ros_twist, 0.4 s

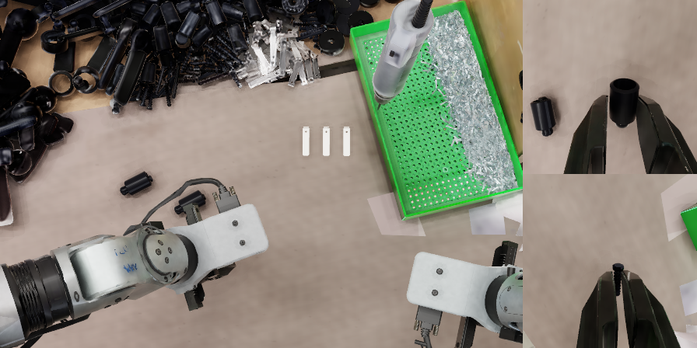R 200 -144 67, 12 34 -93, 97 -22 4, 5. L 229 101 52, 17 -36 -92, -92 -39 -2, 19. Camera 142 8 852, 22 7 -97, 6 -100 -6

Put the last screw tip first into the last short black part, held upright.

right_twist: {linear: {x: 0.050, y: 0.072, z: 0.039}, angular: {x: 0.59, y: -0.19, z: -0.19}}
right_gripper: {position: 0.000}
left_twist: {linear: {x: 0.046, y: -0.034, z: 0.016}, angular: {x: -0.66, y: -0.29, z: 0.08}}
left_gripper: {position: 0.000}
